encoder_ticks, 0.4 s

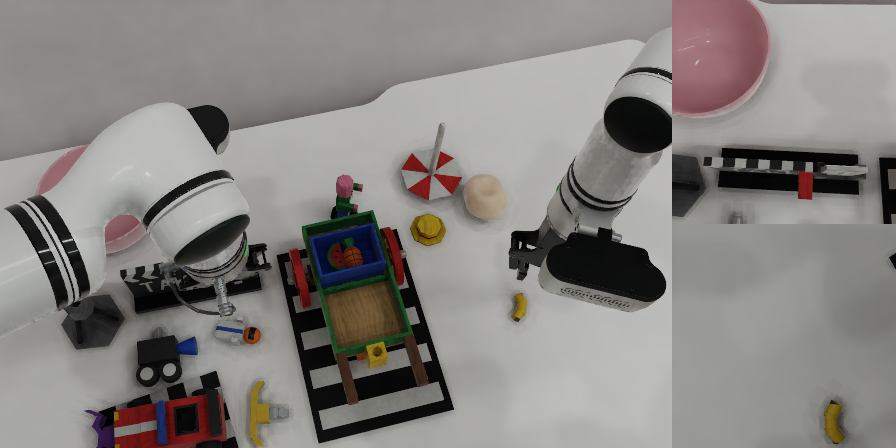R joints 52 85 -137 -66 72 72 -112, 360 -234 82, 1 0 -100, 47 88 1, 28. L joints -72 -90 148 75 -66 -68 -72, 414 106 145, 26 1 -96, 1 -100 0, 11. Camera 111 68 804, 45 -11 -89, -25 -97 0
2635,3019,487,1295,2870,2868,774,28,1231,1026,3727,2905,1301,1273,1232,11

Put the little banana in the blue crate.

2607,3075,461,1338,2838,2816,767,28,1231,1026,3727,2905,1301,1273,1232,11
